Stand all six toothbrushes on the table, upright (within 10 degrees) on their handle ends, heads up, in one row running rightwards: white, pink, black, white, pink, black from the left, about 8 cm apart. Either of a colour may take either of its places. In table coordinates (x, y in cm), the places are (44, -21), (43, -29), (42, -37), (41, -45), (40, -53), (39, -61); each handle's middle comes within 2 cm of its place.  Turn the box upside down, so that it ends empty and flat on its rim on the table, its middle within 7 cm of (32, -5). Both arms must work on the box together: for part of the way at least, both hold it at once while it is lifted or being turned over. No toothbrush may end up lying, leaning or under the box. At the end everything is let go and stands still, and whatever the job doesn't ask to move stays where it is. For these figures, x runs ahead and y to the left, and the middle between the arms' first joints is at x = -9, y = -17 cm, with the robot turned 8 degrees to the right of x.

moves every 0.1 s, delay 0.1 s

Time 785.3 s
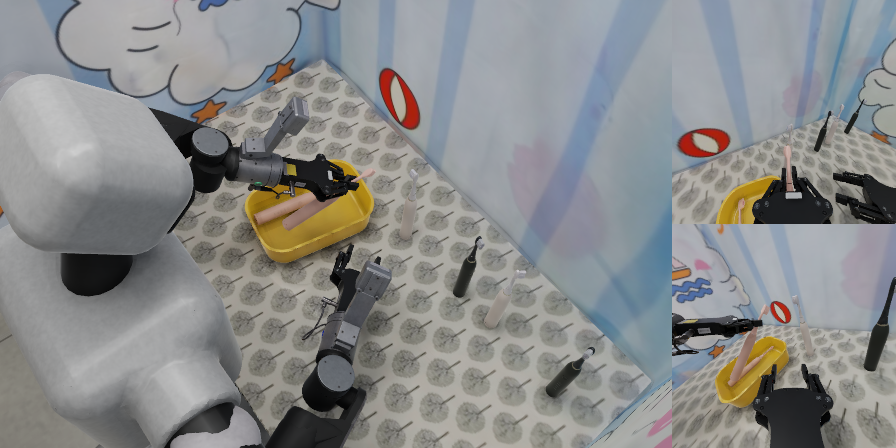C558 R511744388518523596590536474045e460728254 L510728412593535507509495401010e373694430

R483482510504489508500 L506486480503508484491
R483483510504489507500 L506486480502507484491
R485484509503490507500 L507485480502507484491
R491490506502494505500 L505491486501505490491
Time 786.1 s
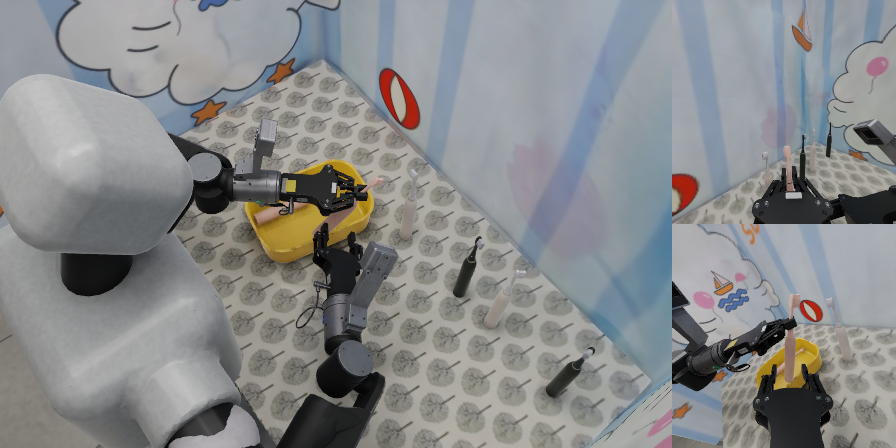C558 R502735393496519598587549494045e465730257 L513719402600505494494500400010e373699427

Le499505496
hold
hold
hold
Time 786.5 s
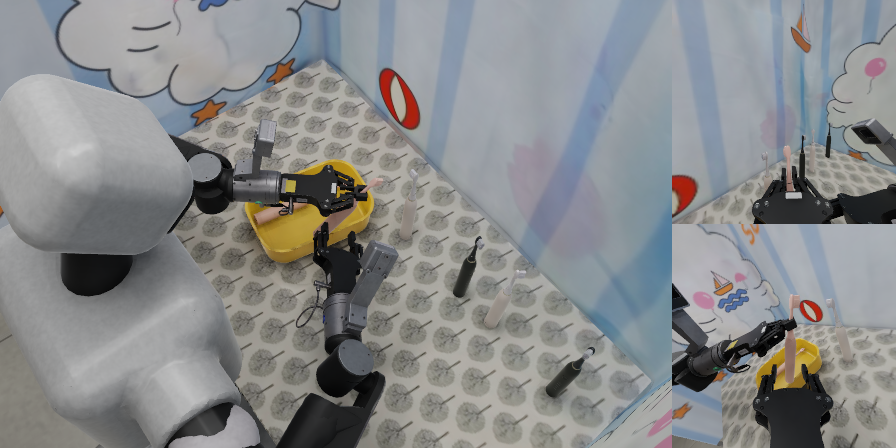C558 R502735393496518598587549494045e466731258 L513719401600504494494500400010e372699426

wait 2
R500501507
R501502514500499499500
R502503522
R503503527500500498500
R503502525
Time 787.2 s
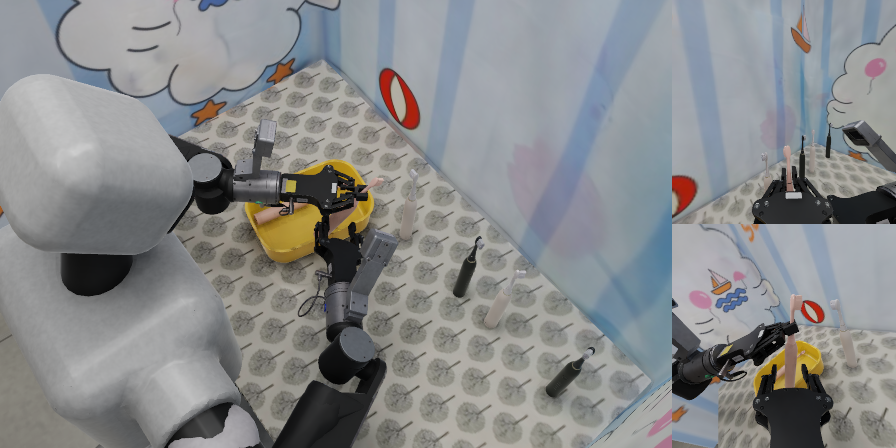C558 R502736401496519598588548494045e468732263 L513719401600504494494500400010e372699426

R502501520501500498500
R502501511501500499460
R501501503500500500460
R501501500500500500468
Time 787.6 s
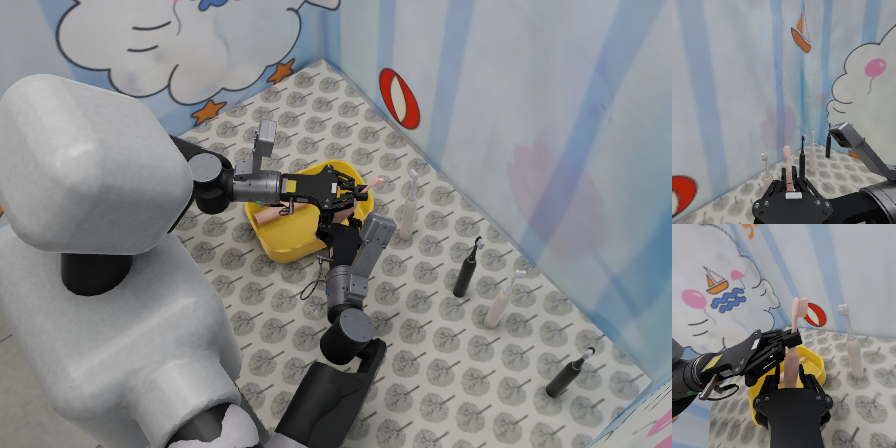C558 R503737406497518598588547495024e470734269 L513719401600504494494500400010e372699426

R500500500500500500477
R500500500500500500477
R500500500500500500477
L500500500500499500515
L500500500500500500515
L500501499500500500512
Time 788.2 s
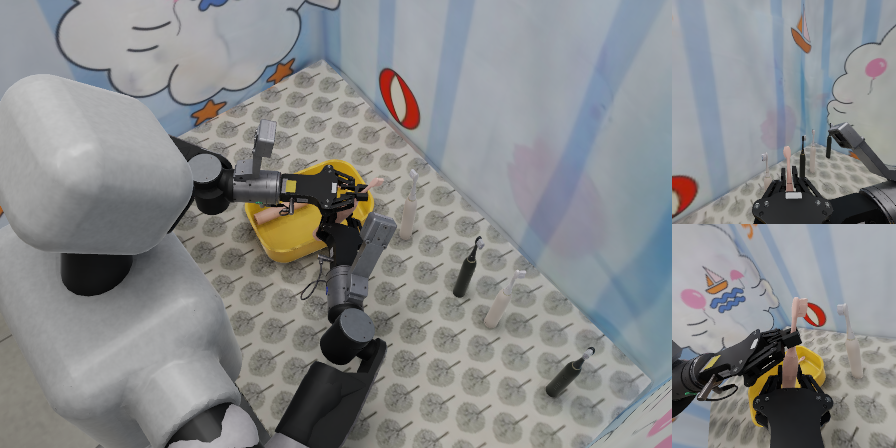C558 R503737406497518598588547494024e470734269 L514719401600504494494500400021e372700426

hold
hold
hold
hold
L493501501
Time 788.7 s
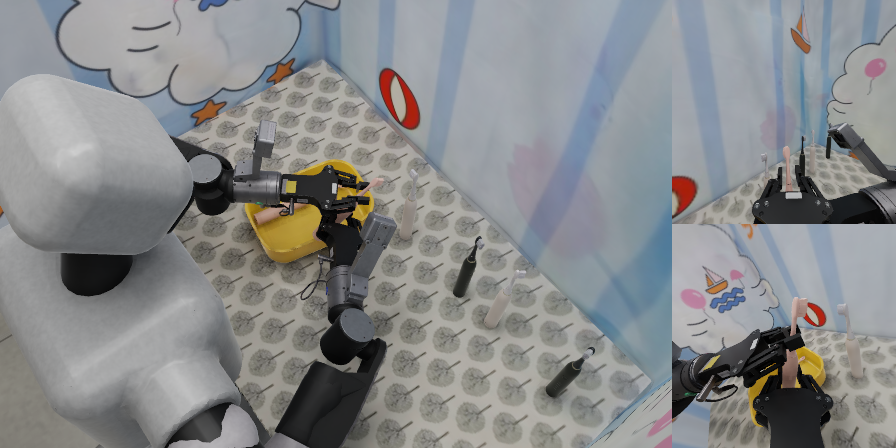C558 R503737406497518598588547494024e470734268 L514719401600504494494500400024e372699426

L487500501
R506501494500502499490 L479506508500498505493
R512502489499504498490 L475512515500496508493
R521504481498506496490 L484516518501495510495
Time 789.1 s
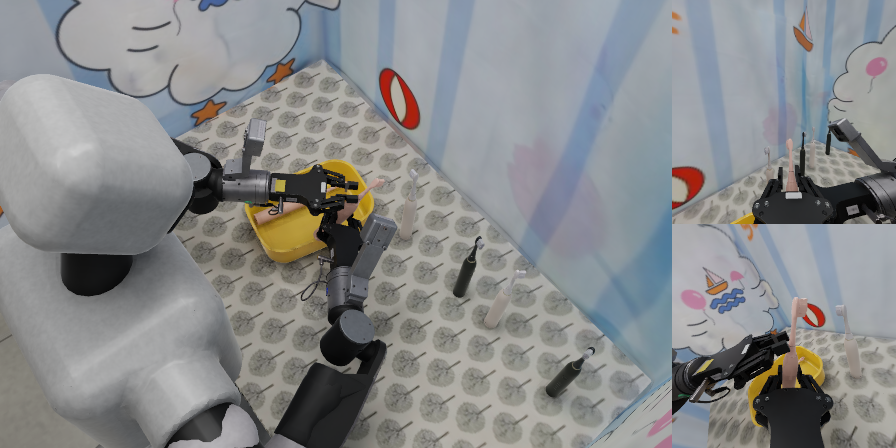C558 R505737404499519598589546492024e469733267 L506721404600509497497499400018e369694427

R526504476497508495490 L494518518501495511500
R527506475497508495490 L499515517501495510500
R526505475498508495490 L500513517501495509500
R528506474497508495490 L499512515501495509500
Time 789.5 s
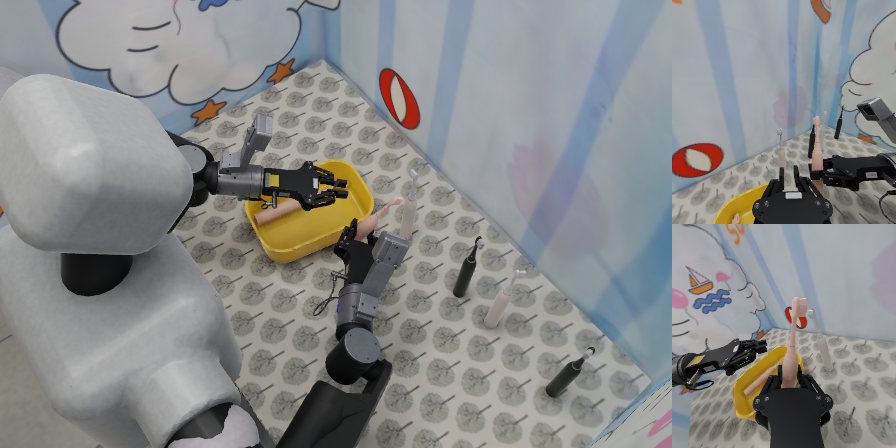C558 R515738395511521597590539481024e467732261 L504730411597525505505500400017e367690429

R528505473497508496490 L499512515501495509500
R518503483498506497490e492497493 L500506509501497505500
R518504483498506497490e491497494 L500505509500497505500
R523503479498507496490 L498510511500496508500
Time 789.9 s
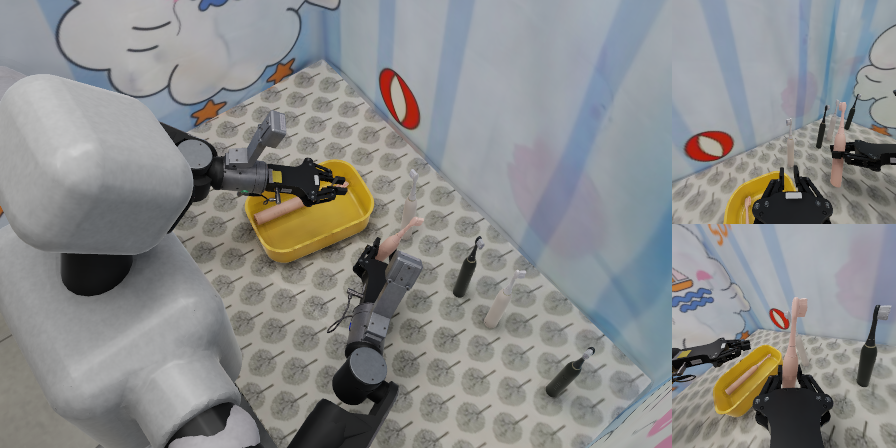C558 R524739387521523595590534472024e465730256 L504735416593536510511501401017e368690429

R528504474497508495490 L499509513501495509500
R517503483498505497490 L500504508501497505500
R518504483498506497490 L500503506500497504500
R524504477498508495490 L497508509500495508500e504509497
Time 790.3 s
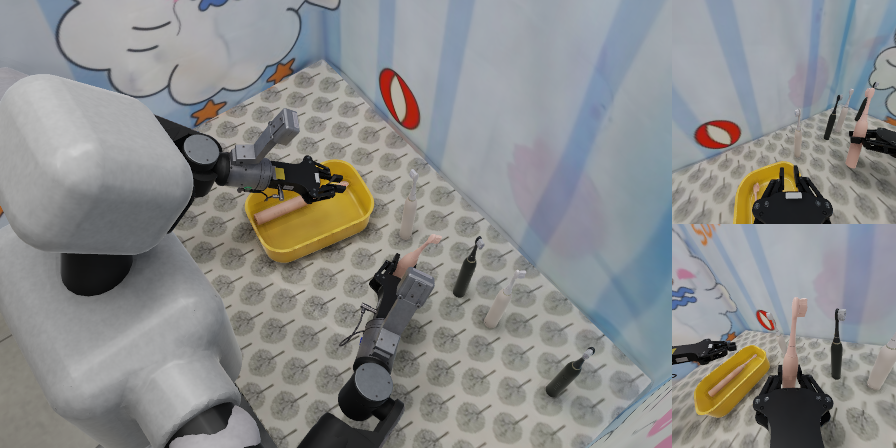C558 R532740379531524592588528462024e463728253 L502739420588546516516504401017e369692429

R528505473498508495490 L498509510500495509500
R517504483498505497490 L500504505500497505500
R518504483498506497490 L499503505501497505500
R524504478498507496490 L496506507500496508500
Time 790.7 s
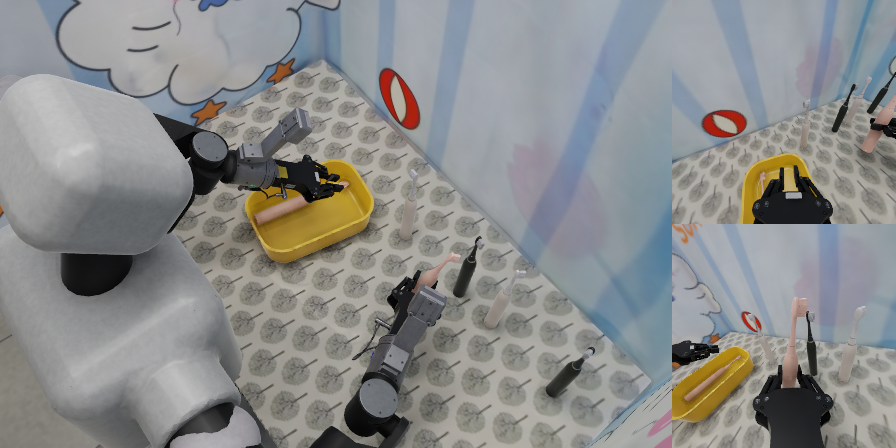C558 R541741371541524588586522454024e462727251 L501743423581555522522507403017e371695429

R529505473497508495490 L496506507500495508500
R518505482497506497490 L499502505501497504500
R518505482498506497490e494499501 L499503503500497505500
R523504478498507496490 L495507506500495509500
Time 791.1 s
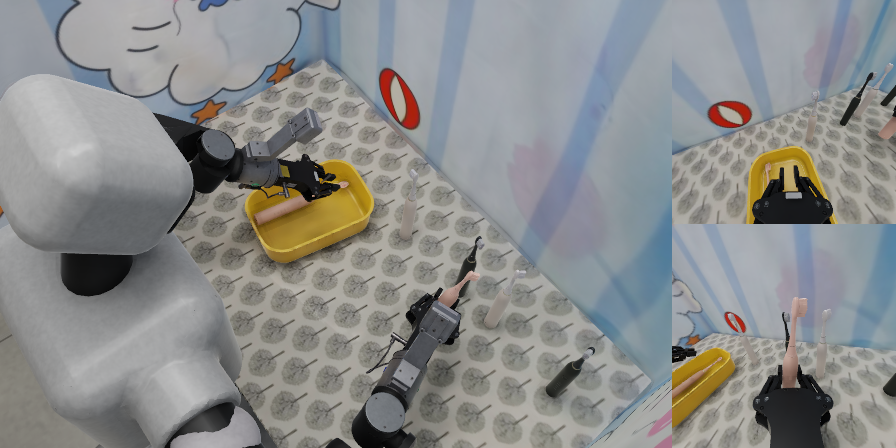C558 R550743363550524583582516445024e460726249 L499746425573563526527509404017e374698428

R528505473497509496490 L496506507500495509500
R518504483498506497490 L500502505500497504500
R518504483498505497490 L499502505501497505500
R525505478498507496490 L495506506501496508500
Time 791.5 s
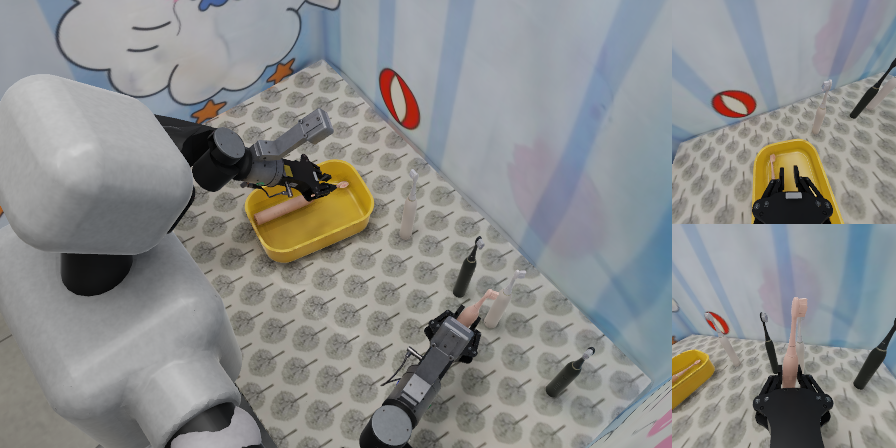C558 R558744355559524577578510438024e459726249 L497749427563571531531513406017e378702428

R530506473497509495490 L497506506500495509500
R519504483498506497490 L499503505500497505500
R521505491499505497490 L500502504500497504500
R530507492498506496490 L495506507501495508500
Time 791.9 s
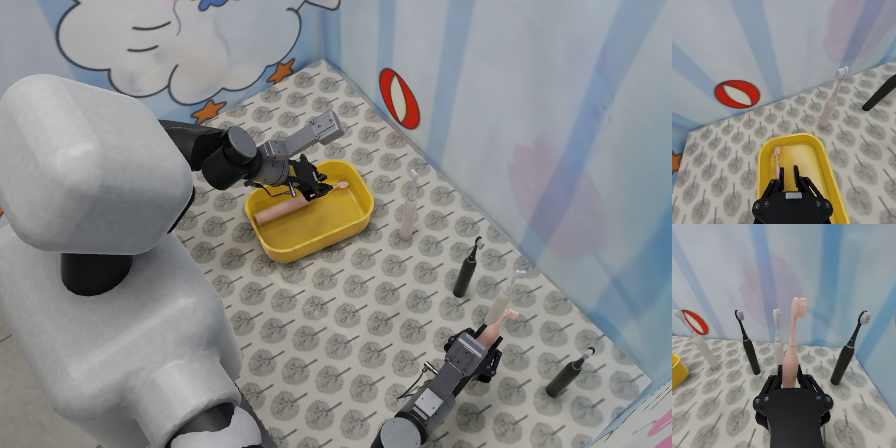C558 R567746348567522571572504431024e461726250 L495751429554577534535517408017e383706426

R536509491498507496490 L496507507500495509500
R523504494499504498490 L500503504500497505500
R519505503 L500502504500497504500
R520506508500501499490e513508517 L497504504500497505500e512494509
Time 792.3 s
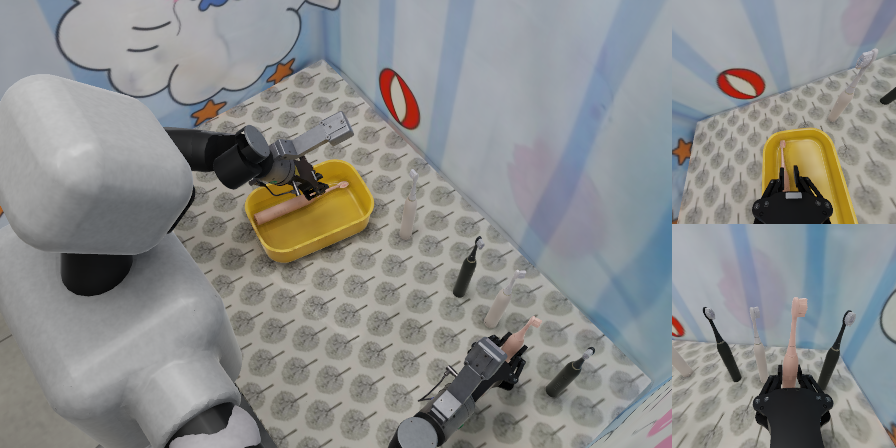C558 R577749346572522566568501426024e465729254 L493754431543582537538521410017e388709426

R520506510e513508518 L498504504500498505500e512489512
R516505508500502499490 L498502506502498505500
R513504506 L499501505501498504500
R510503505 L500502501e507490509
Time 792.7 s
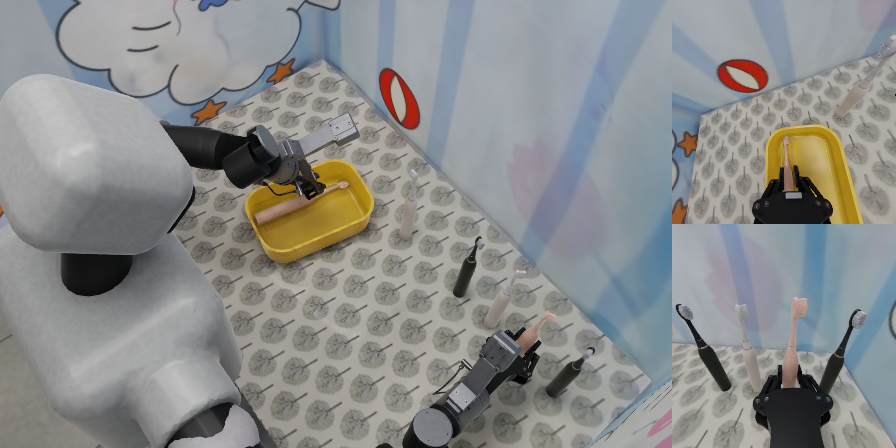C558 R584751349573521565566500425024e470731259 L492756433536585539540524411017e392707429

R508502505 L499501502500499501500e505486512
R506502505 L498500505501499502500
R505502504 L499500504501499502500
R505502504 L499501503501499502500
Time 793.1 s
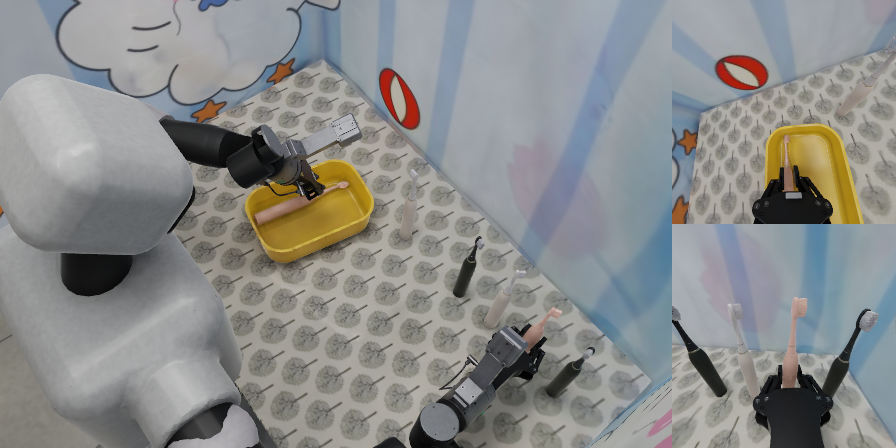C558 R586752351573521565566500425024e472732262 L491756433534585540540525412017e394704431

R505502504 Le507487510
R505501504 L499500502500499501500e506485511
R503501502 L499499504
L500499503
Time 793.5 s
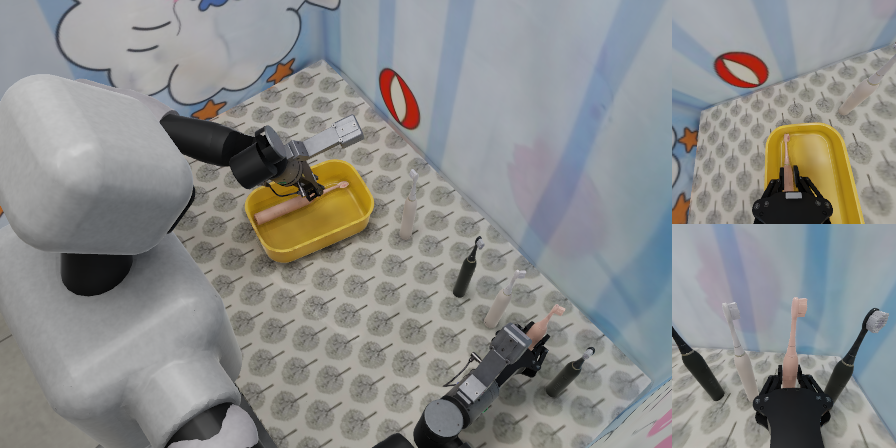C558 R588753352573521565566500425024e473732263 L491757433532586540541525412017e396701433

L499499502
hold
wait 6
L503506503
R500501500 L505511505
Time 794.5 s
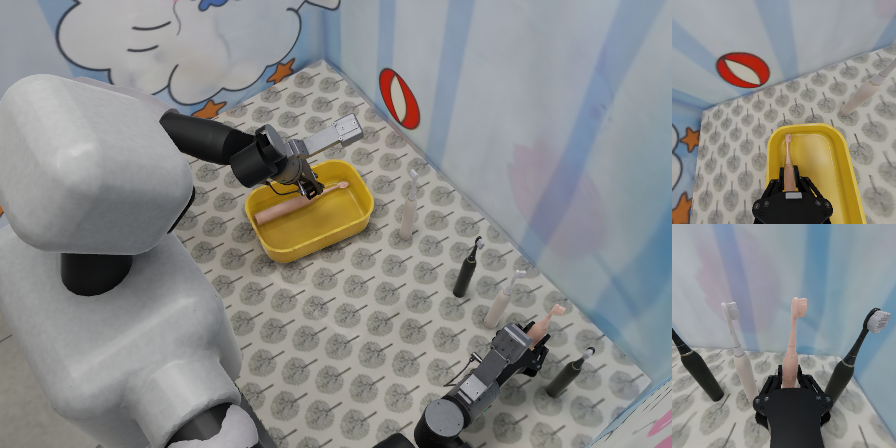C558 R588753352573521565566500425024e474732263 L492757434532586540541526413017e396701434

R500502500 L509521508
R500502500 L512529511
L507521507e509501500
R500502500 L502516503e506499501
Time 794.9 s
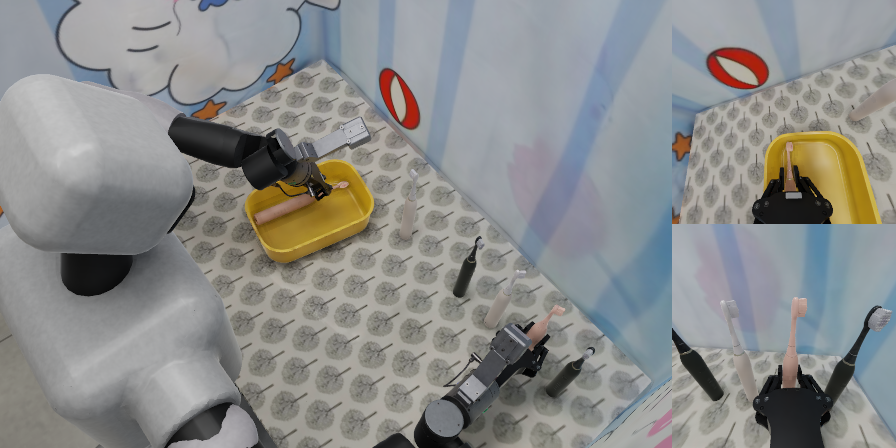C558 R588754352573521565566500425024e474732263 L495766438532586540541526413017e398702433

R500503500 L504516504
R500503500 L501517504
R500502500 L500514501
R500502500 L499512500
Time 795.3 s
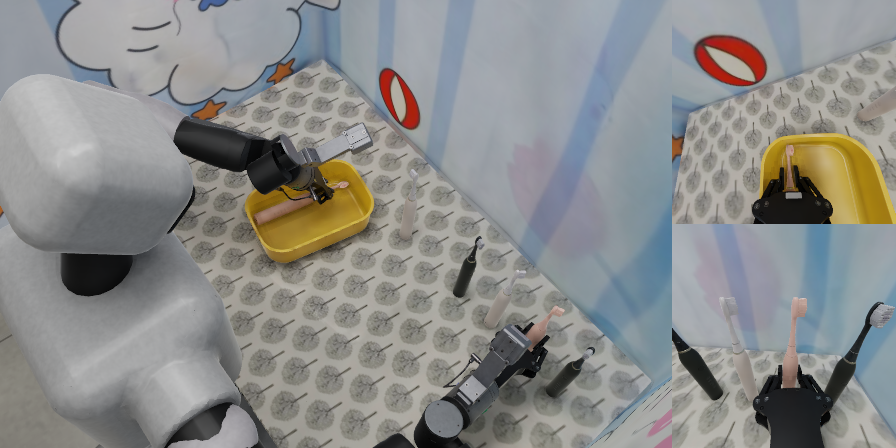C558 R588755352573521565566500425024e474732263 L496771440532586540541526413017e399702433

L499511500
R500501500500500500524 L499507499500500501483
R500501500500500500524 L500503498500500501483
R500501500500500500519 L501501498500500500491
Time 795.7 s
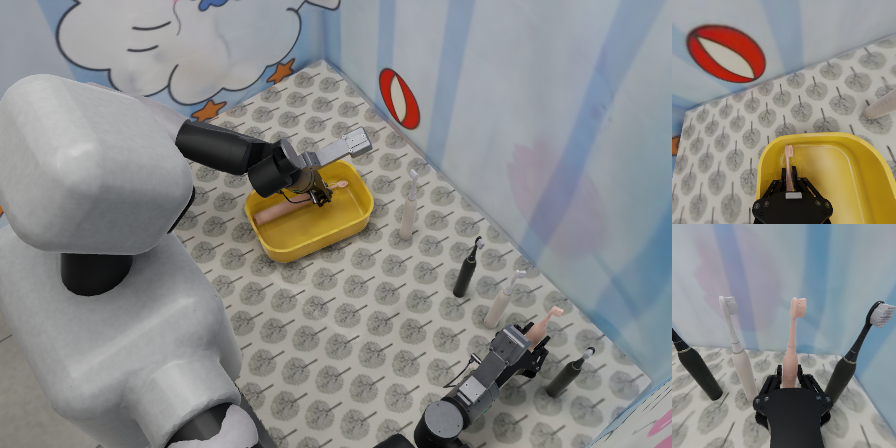C558 R588755352573520565566500425042e474732263 L496773440531586541541526413010e399703432

L500501499499500500491
L500501499499500500491
hold
hold
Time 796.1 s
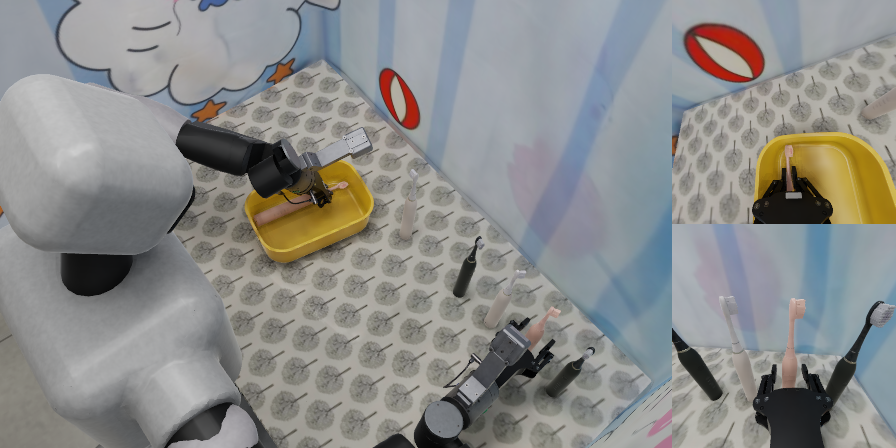C558 R588755352573520565566500425045e473732263 L496773440531586540541526413010e399703433

R495500495 L501493499
R490498491 L501485497
R482496485 L503472496
R477495481 L504464496
R475495480500500501500 L506462496
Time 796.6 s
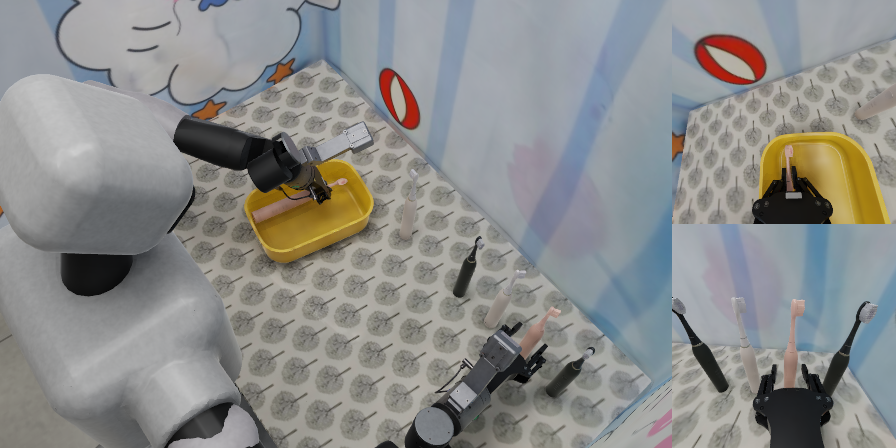C558 R582753348573520565567500425045e468731259 L496765438530587540541525413010e400701433

R471497491501497503500 L508463493501502496491
R467498502501495504500 L508464490501504493491
R468499507501495503500 L506466489500504492491e494484508
R468499513502494504500 L506475488500505491491e489485507
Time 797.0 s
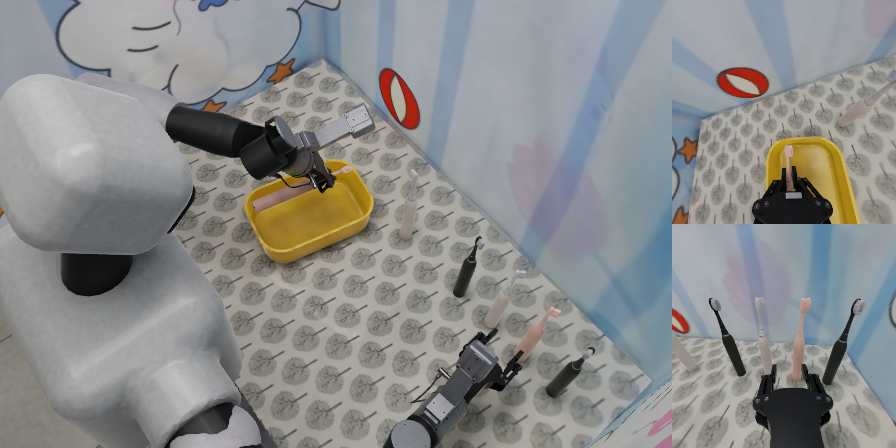C558 R570752348569522569570503429045e461728253 L498751434538584538540522411010e398698435

R467500517502493505500 L507482488501506489491
R469500517502493504500 L505488487500506489491
R469500517502494504500e487498502 L503490487499506490491
R468500518502494505500e487499503 L504490487500506490491
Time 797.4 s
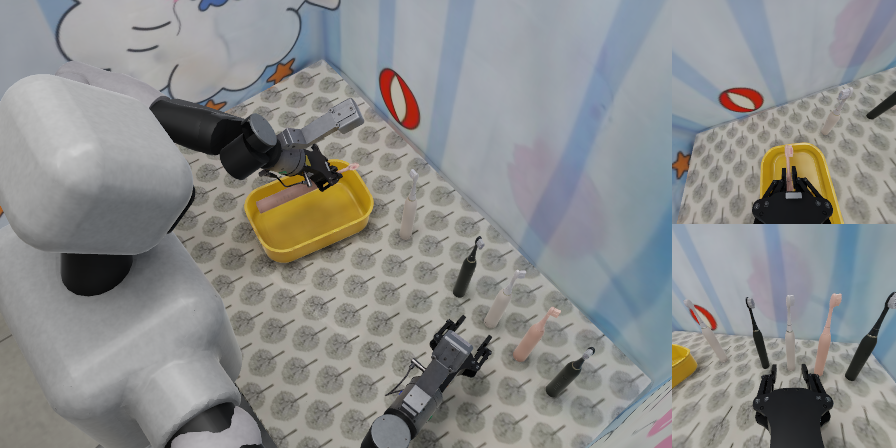C558 R557752355560524576577509436045e456727252 L501744429555576534535516408010e392694437

R469499518502494505500 L504490488500506490491
R470499518502493504500 L503491486499506490491
R468499519502493505500 L503491487500506489491
R469500517502494505500 L503492486500506490491
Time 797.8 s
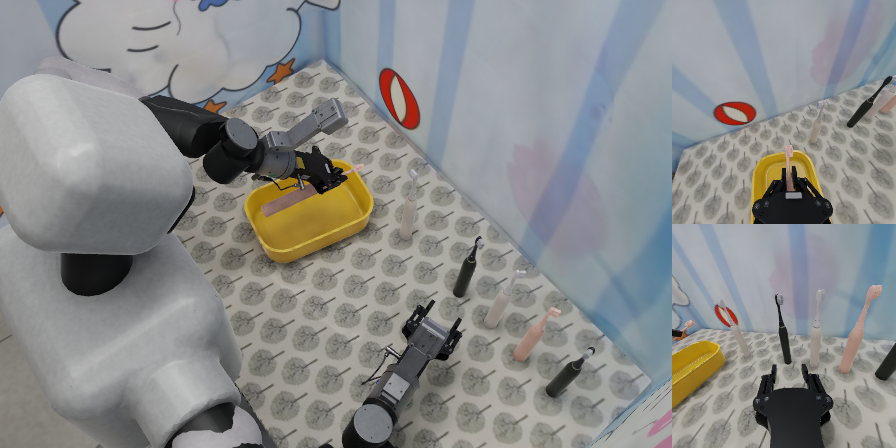C558 R545752363551525582581516444045e453726252 L504739424570566529529511405010e385691436

R469499518503493504500 L502493486499506490491
R468500518503493505500 L504491486499506489491
R470499517502494505500 L502492487499506491491
R470498518502493505500 L503492486500506490491
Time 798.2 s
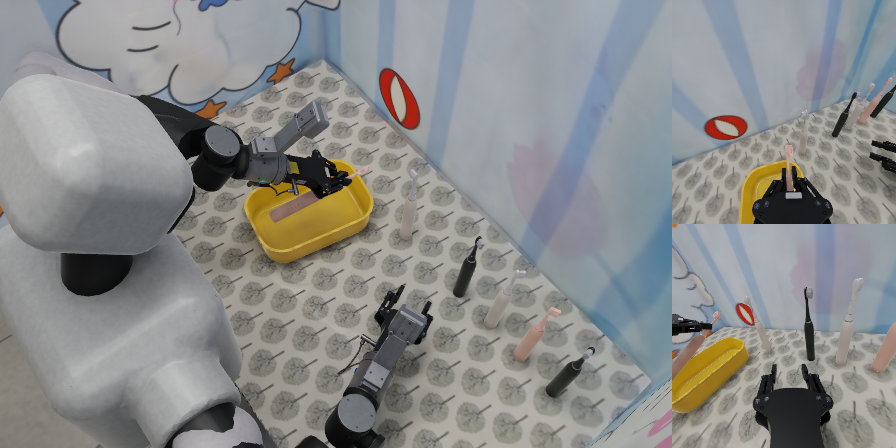C558 R532752370542525587585523453045e451726252 L506734419581554521522506403010e380688436

R469497519502493504500 L504490487500506489491
R470497518502493504500 L503493486499506491491
R471491519503491506500 L503491486499506490491
R473486520503490507500 L504490485499506488491
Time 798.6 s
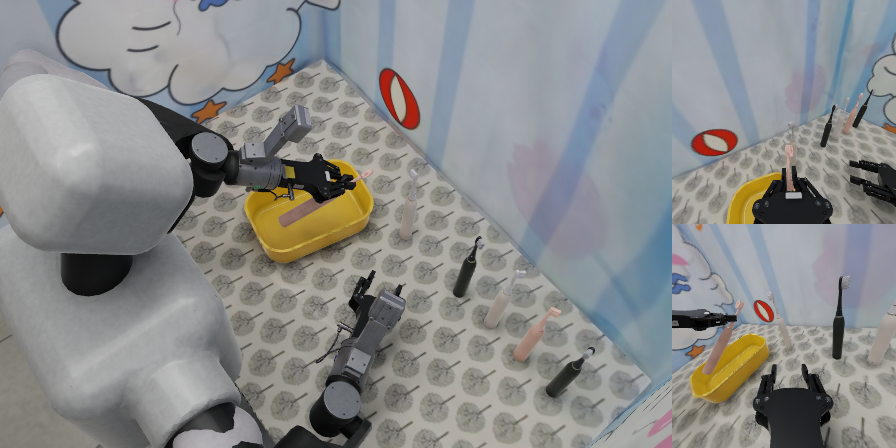C558 R519751378529525592588531464045e451726253 L508729413591540513513503401010e377687435

R479484517503492505500 L503493488500505490491
R480482517504491505500 L504494487500506490491
R480481517504489506500 L505491486499507489491
R485482515503491505500 L504493488499505491491
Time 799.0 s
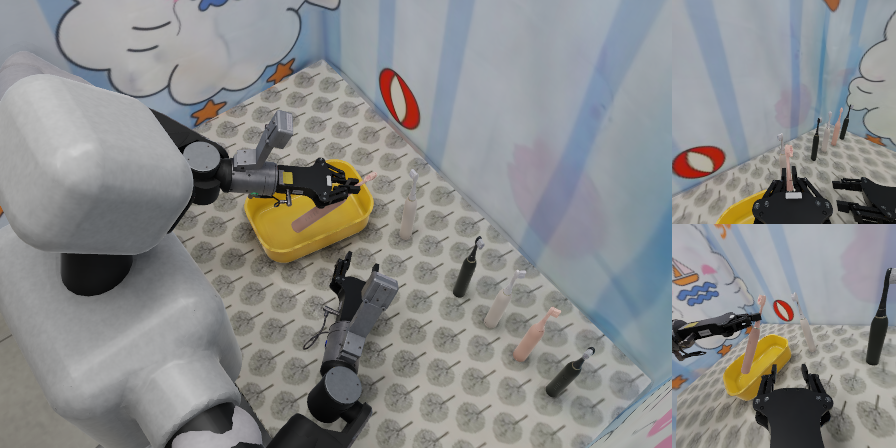C558 R510744385514522596589541478045e454728255 L510724408597524505505501400010e376688434

R488485512502493504500 L503494490499504492491
R488486510502494503500 L503495489499505493491
R491488509502495503500 L503496491500504494491
R492490507502496503500 L503496493500503495491
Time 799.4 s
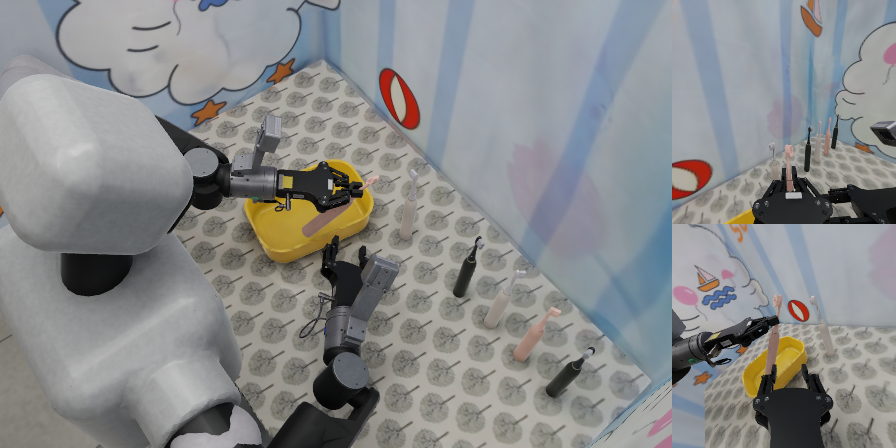C558 R505739389504521598588546487045e457730258 L512722404599513499499500400010e376689434

R494492506502497502500 L502497494499502496491
R495495505501497502500 L502497495499502497491
R496496504500497502500 L502498494500502497491
R496496504501498501500 L501498495500502497491
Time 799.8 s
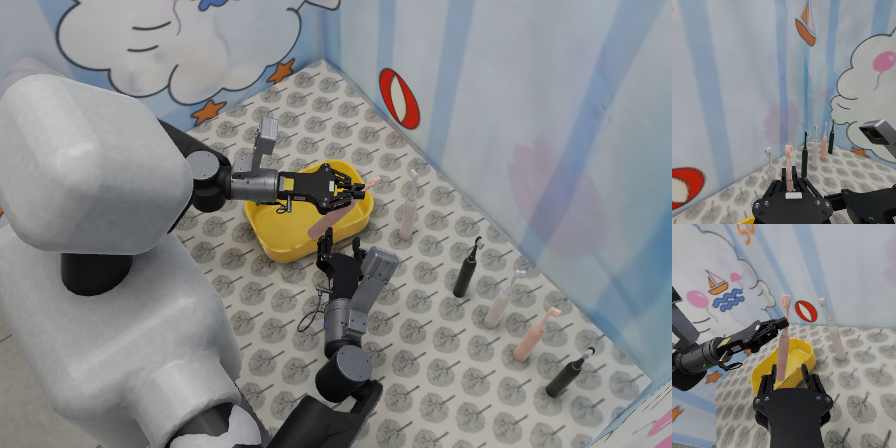C558 R503737391499519598587548492045e459730259 L512720403600508496496500400010e376690433

R495495504501498501500 L501498495499502498491
R495496503501498502500 L502498496500501497491
R497496502 L502498496e499507497
L500500497
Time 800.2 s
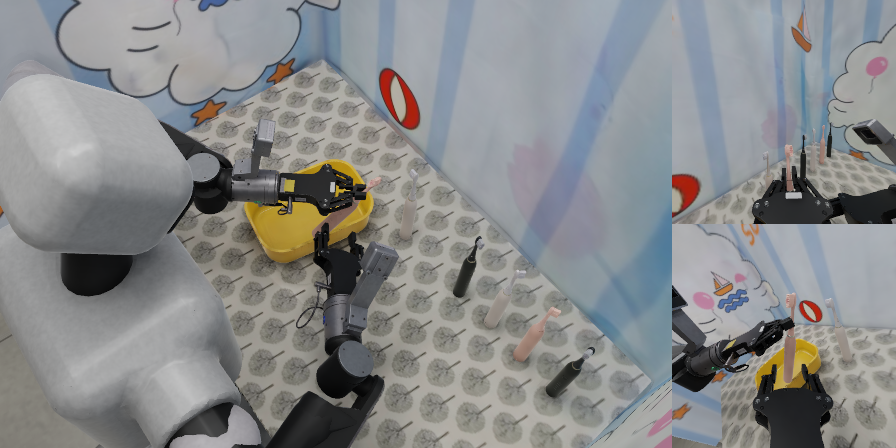C558 R502735393496518598587550494045e460731260 L513719402600505495495500400010e377691433

hold
hold
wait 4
R501501507
R501502514
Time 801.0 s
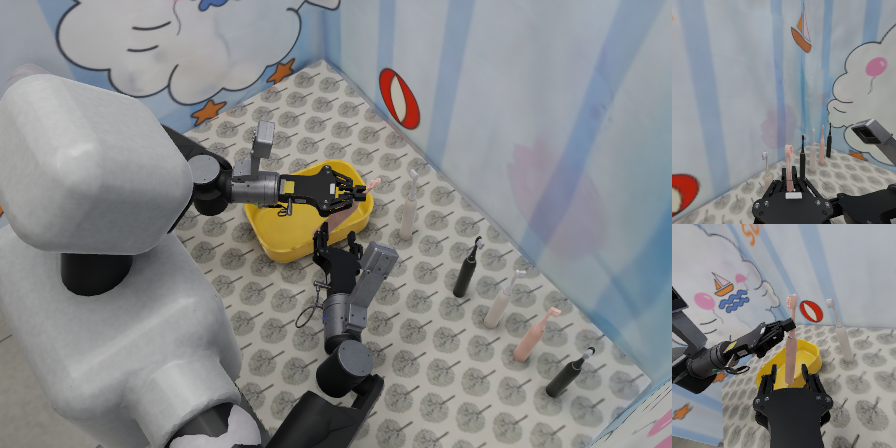C558 R502735394496517598586550494045e460732262 L513719401600505495495500400010e376692432

R502504522
R503504527
R503503525
R502503521e514504514
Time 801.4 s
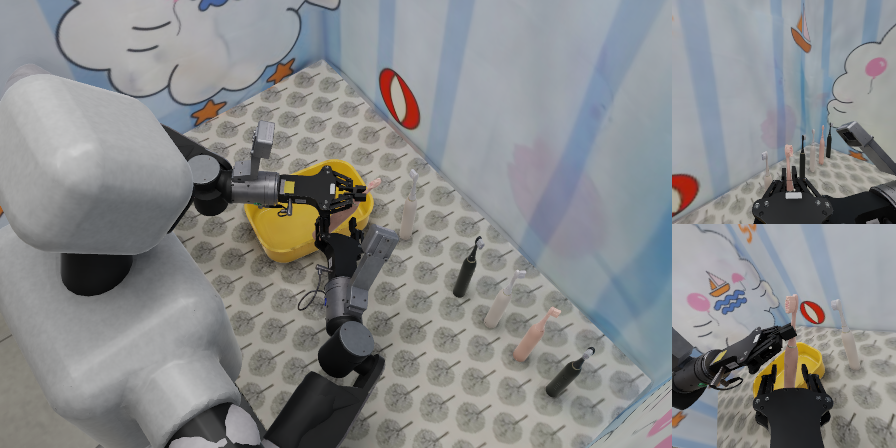C558 R502736403496517598586550494045e463734268 L513719401600504495495500400010e376692432

R501502511500499499460e511502506
R500502503500499499460
R501502499499500499468
R499501499500500500477
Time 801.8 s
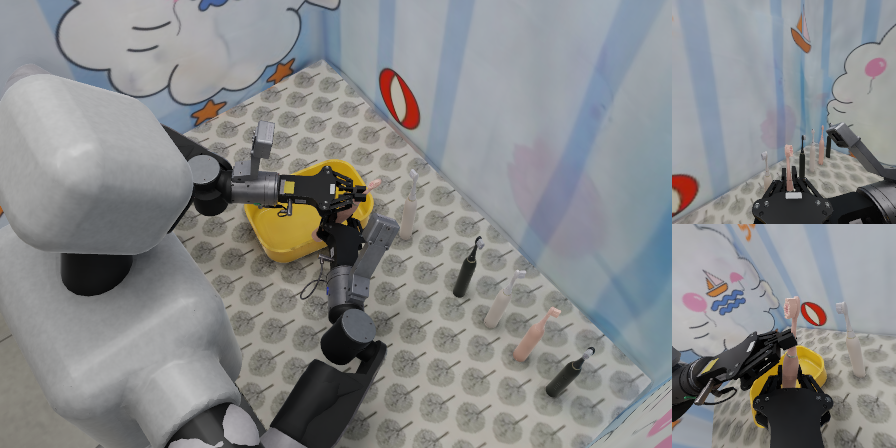C558 R503737406496518598587549495024e465734271 L513719401600504494494500400010e376692432

R499501500500500500477
R499501500500500500477
L500501501500500500515
L500501501500500500515
L500501501500500500512
hold
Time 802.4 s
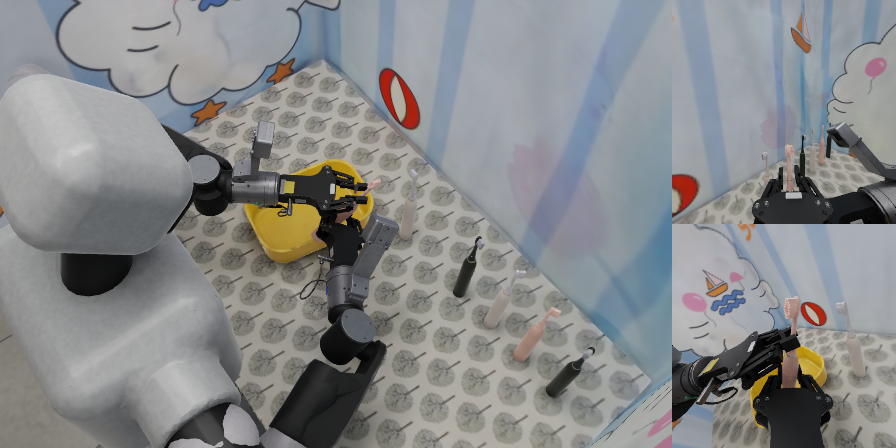C558 R503737406496518598587549495024e465734271 L513719401600504494494500400023e376692432

hold
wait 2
L493500500
L485499500
R505500497499501499490 L479505508498498506513
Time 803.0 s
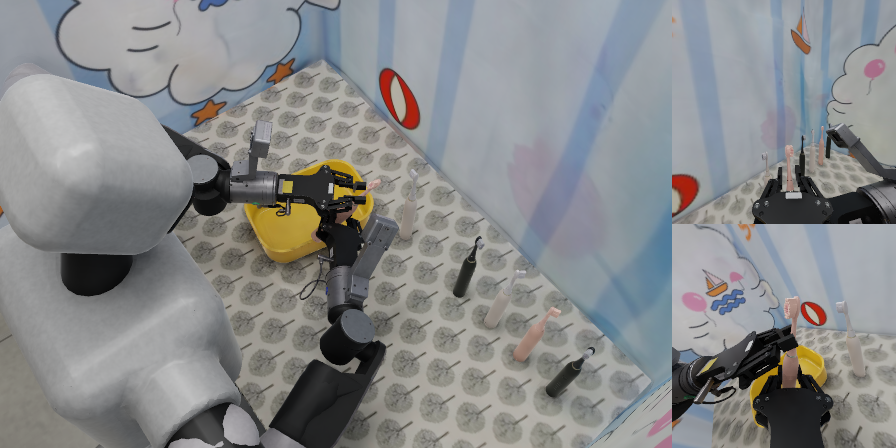C558 R503737406496518598587549495024e465734271 L510719401600503494494500400023e374690433

R510499495499503497490e506499493 L476511515497497510513
R523497488498507493490e505498488 L484514521497495513508
R529497484497510491490 L494517523496494516500
R533498482496512490490 L499514524496494515500
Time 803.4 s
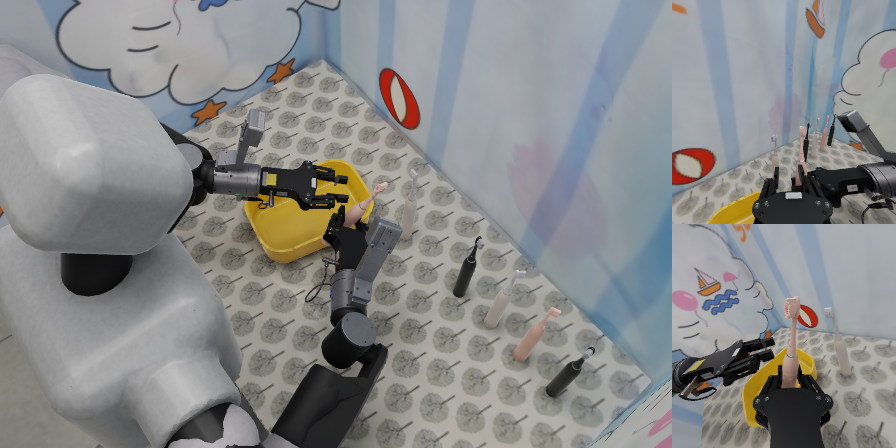C558 R510736402507520598590542485024e466734268 L504726409597523500502493400036e370682433

R533500481496512489490 L500512524496494514500
R531503482496512489490 L499513525496493515500
R529507483496513489490 L499513525496493515500
R526510485496513489490 L497514526496494515500
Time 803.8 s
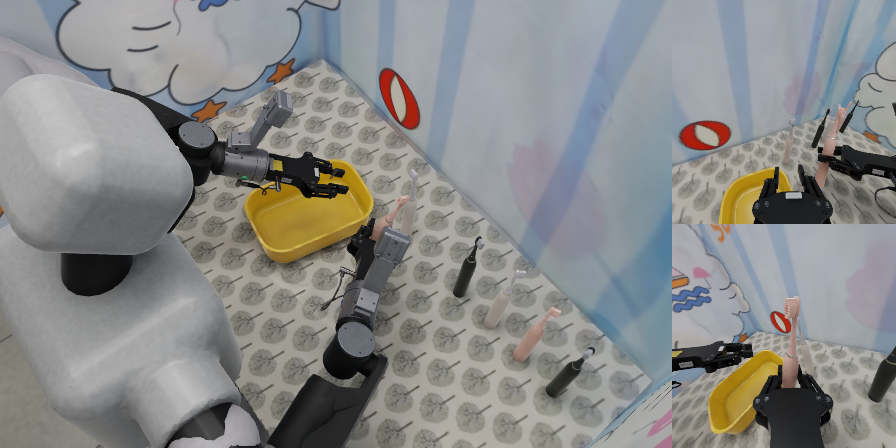C558 R524738395528523593591525466024e464733265 L503733418589545507514487402036e371680434

R524512486496512490490 L495516527496494515500
R523515488496511491490 L491517528496494514500
R523515490496511490490 L489518527496494513500
R514510494497507494490 L492512519498496509500
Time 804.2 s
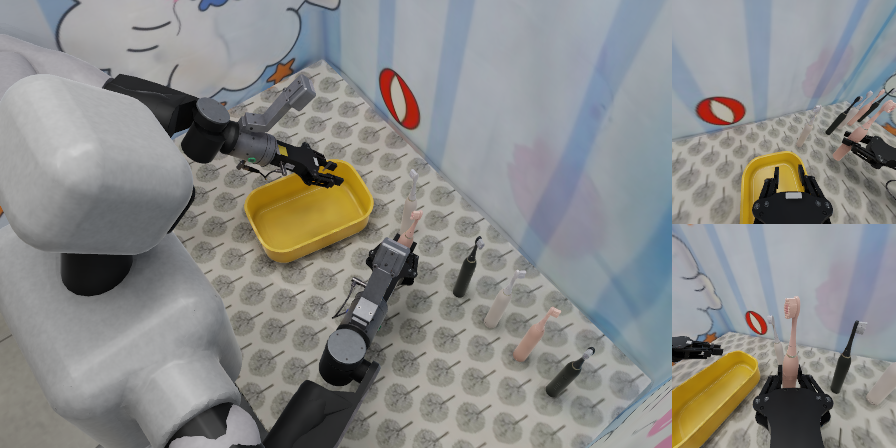C558 R534743389548522585586509449024e462732264 L499741429576564510525484404036e372680435

R516512503498505496490 L491511517498496508500e500505499
R526515510498507494490 L486517520497495510500e500505499
R525514511498507495490 L486518520497495510500
R519509514499504497490 L487516517497497509500
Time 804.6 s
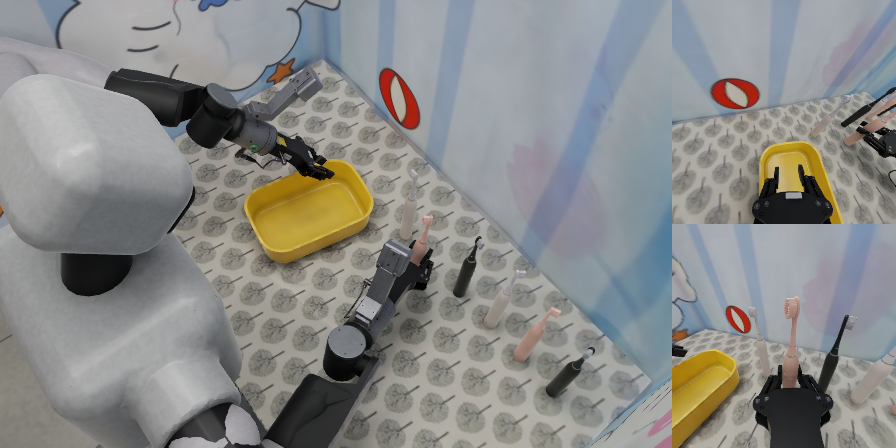C558 R542749392556522580581501442024e464734269 L494748436566574511533485407036e373680435

R516506515e519503513 L489512514498497507500
R514505514e521502510 L489510513499497505500
R512503511 L491508510499498504500
R509503509 L492508509499498505500
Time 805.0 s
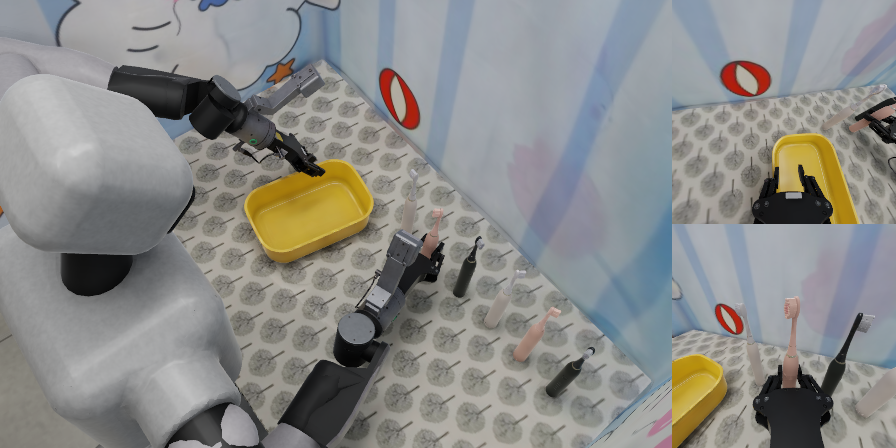C558 R547751397558521579581500441024e469735274 L490752441559580511537485408036e373681435

R507502507500501499490 L494506508499499504500
R505501506 L496504505
R505500505e512500502 L496503505499499502500
R505500505e513499501 L495504505500498503500
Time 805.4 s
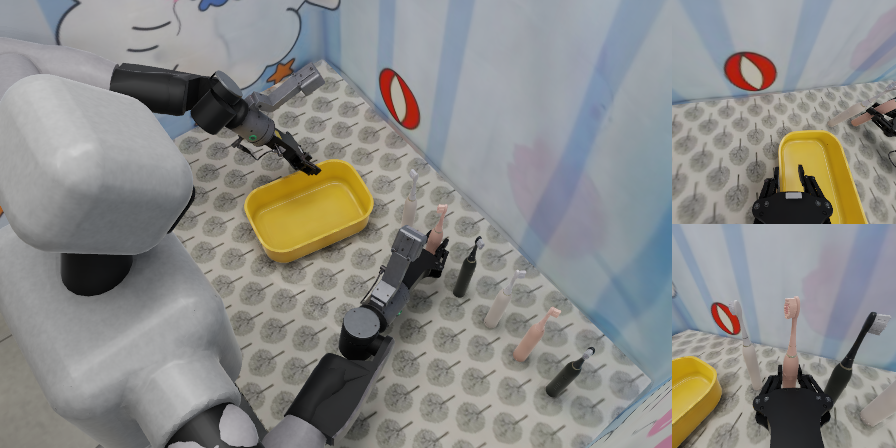C558 R549753399558521578580500440024e472735277 L488754443556582511539485409036e373681436

R505501505 L496504505
R505501504 L497504503499500502500
R504500503 L496504503
R503499502 L498501502
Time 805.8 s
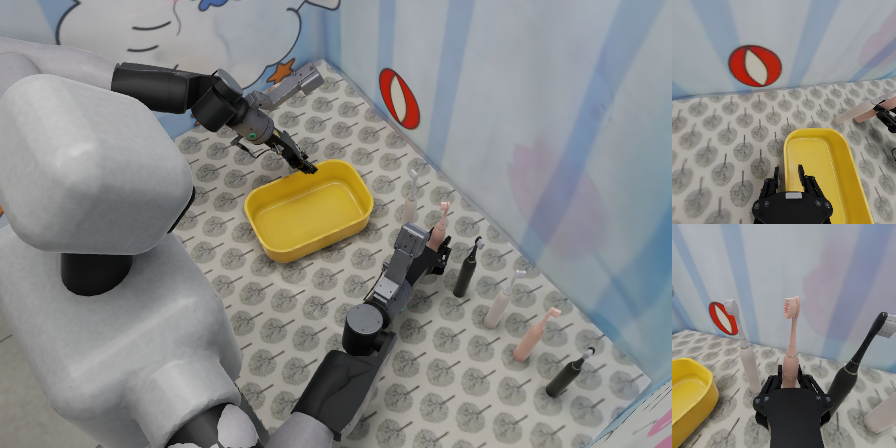C558 R551753401558521578580499440024e474735277 L487756445553584511540486410036e374681436

R502499501
hold
hold
hold
hold
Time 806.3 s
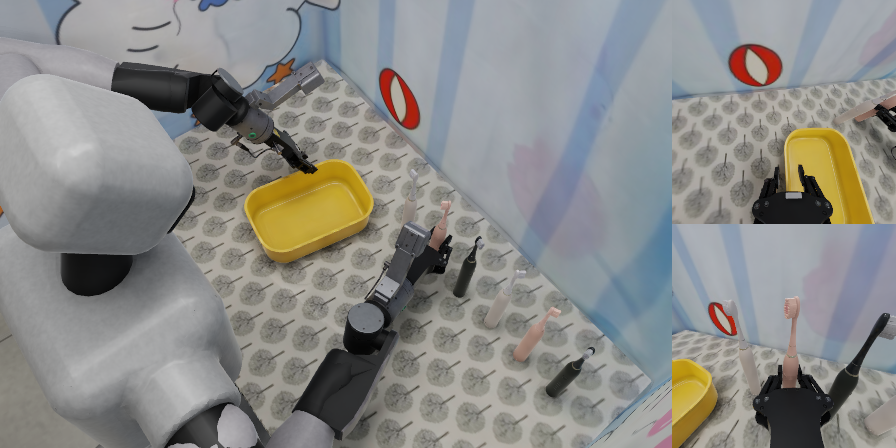C558 R551753401558521578580499440024e475735278 L487756445553584511540486410036e374681436

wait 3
R500501500 L503505500500499500500
R500502500 L505509501
R500504500 L509516501500498500500
R500504500 L510520501500497500500
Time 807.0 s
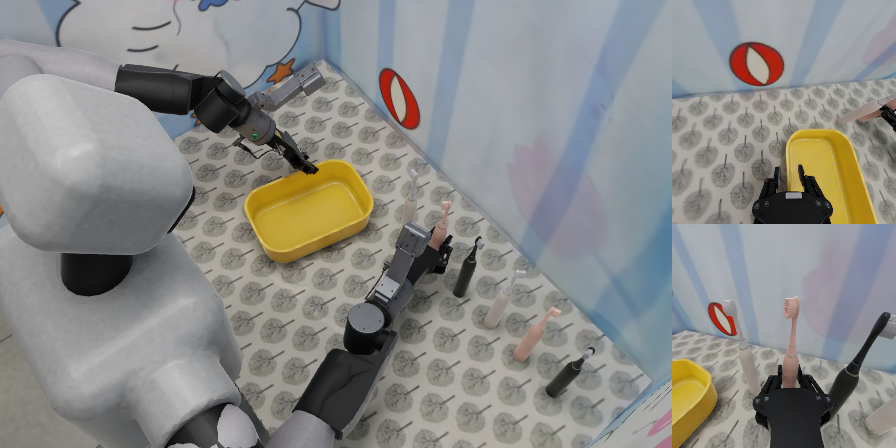C558 R551754401558521578580500440024e475735278 L488759446553584513542487410036e376683436

R500504500 L509518499
R499503500e507499496 L507514499499499500500
R499502500500500500521e507499496 L505508499499499500464
R500501500500499499521 L502503498500499500464
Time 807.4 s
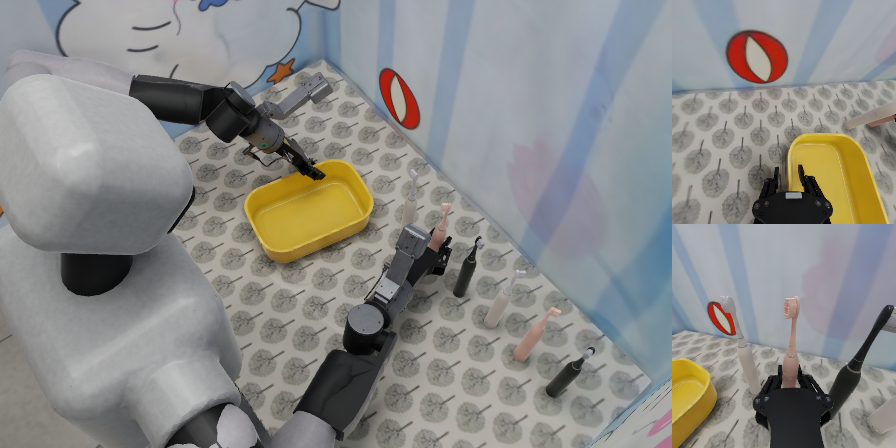C558 R551755401558521578580500440026e476735277 L491764446552584513544486411023e379687436

R500501500500500500518 L501501499500500500477
R500502499 L501501498499500500495
R500502499 L501501498500500500495
L501500498500500500495
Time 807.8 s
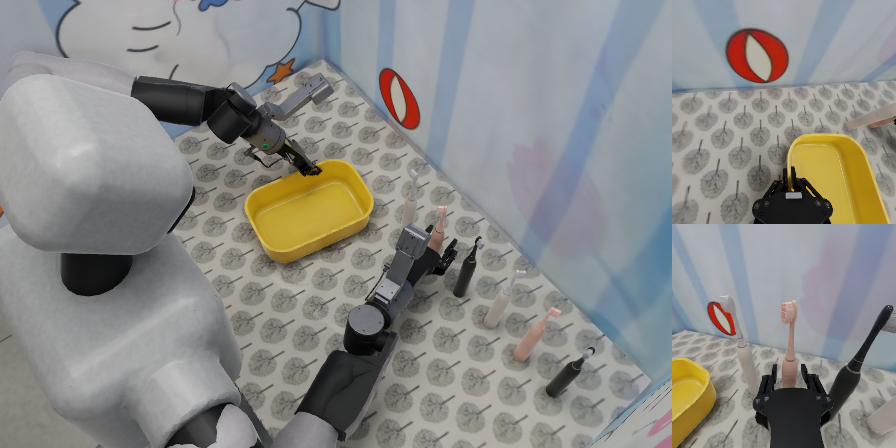C558 R551755401558520579580500440044e476735277 L491765447552584514545487412006e379688436

hold
R494499493 L500501499499502500495
R489498486 L500500500500503500495
R483497477 L499500502500504500495
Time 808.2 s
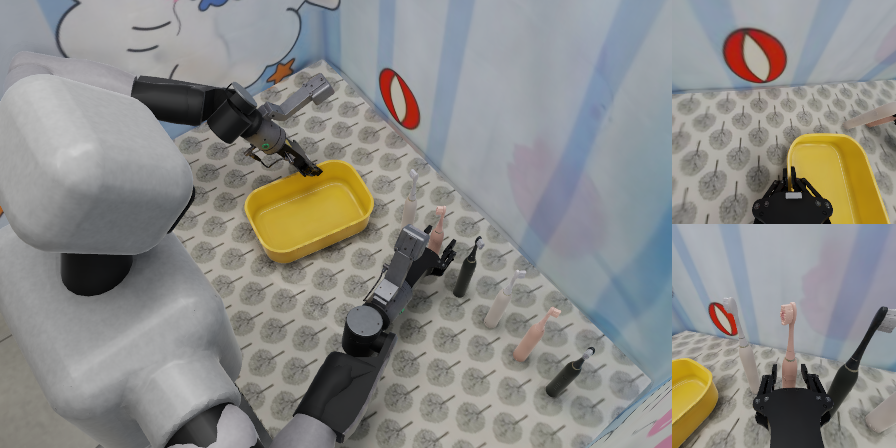C558 R549754399558520579580500440044e475734274 L491765446553584512543486411006e379687436

R479496472499499500500 L498500503500505500495
R476495470 L498500505500505500495
R486498481 L498500504
R479501494496494503500 L498500505500505500495
